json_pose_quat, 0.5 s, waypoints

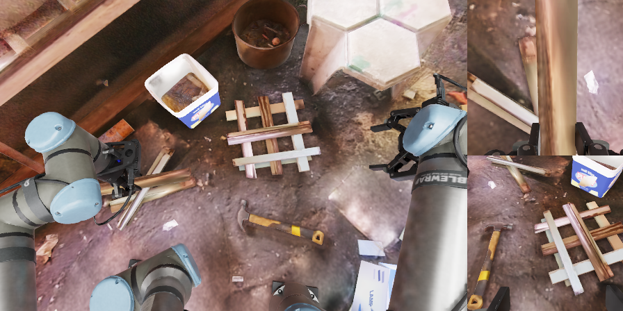R 420 -332 318, 2 64 -77, 100 -4 0, 88. L 298 253 194, -10 -14 -98, -96 -24 14, 35. Camera 204 -85 914, 27 10 -96, 13 -99 -7
{"right": {"position": [0.420, -0.332, 0.318], "rotation": [0.237, -0.677, -0.652, -0.246], "gripper": 0.088}, "left": {"position": [0.298, 0.253, 0.194], "rotation": [0.088, 0.788, -0.610, 0.002], "gripper": 0.035}}

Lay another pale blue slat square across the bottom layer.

{"left": {"position": [0.413, 0.117, 0.184], "rotation": [0.055, 0.792, -0.608, 0.001], "gripper": 0.000}}
